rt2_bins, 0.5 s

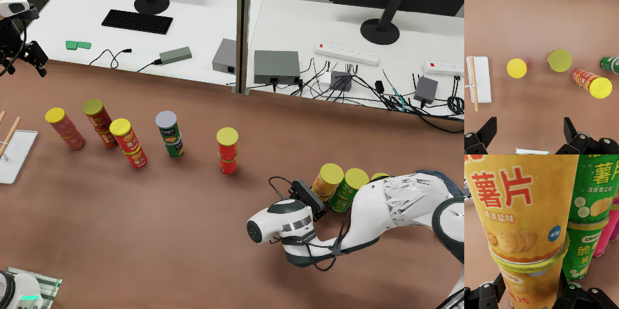R 519 -373 42, 65 -60 -47, -69 -73 -1, 67. L 541 525 444, -7 0 -100, 9 -100 0, 88. Camera 34 -155 1083, 49 10 -86, 20 -98 0

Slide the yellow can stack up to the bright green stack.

0 128 125 126 128 128 128 178 128 128 128 128 128 128 1
